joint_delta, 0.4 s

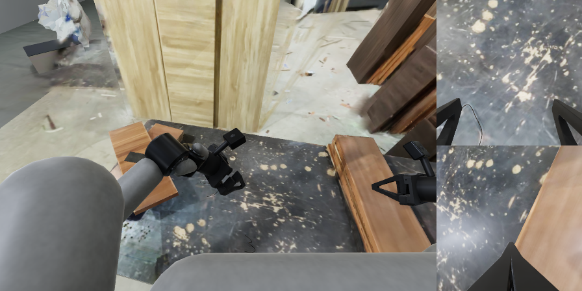R joints 45 60 60 -130 62 60 -42, 380 -352 125, 51 51 -69, 33 -86 -39, 0. L joints -1 43 -25 -142 10 64 -37, 426 23 121, 23 -62 -75, -89 -45 11, 88. Torso joints 640. Base. Camera 64 62 608, 70 0 -72, 0 -100 -1

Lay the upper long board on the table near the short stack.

R503498515520490501478500 L428466393542517502539502
